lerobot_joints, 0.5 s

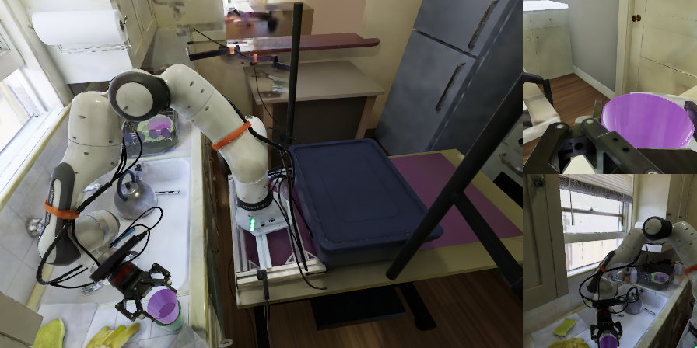R joints -7 39 27 -122 42 99 26, 269 329 139, -79 59 -18, 60 80 0, 77. Camera 49 618 865, -10 -72 -69, -99 14 0
{"j1.pos": -7.3, "j2.pos": 39.0, "j3.pos": 26.6, "j4.pos": -122.4, "j5.pos": 42.4, "j6.pos": 98.8, "j7.pos": 25.9, "grip.pos": 87}

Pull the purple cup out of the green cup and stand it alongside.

{"j1.pos": -10.7, "j2.pos": 29.7, "j3.pos": 28.2, "j4.pos": -125.1, "j5.pos": 47.2, "j6.pos": 92.9, "j7.pos": 28.9, "grip.pos": 42}
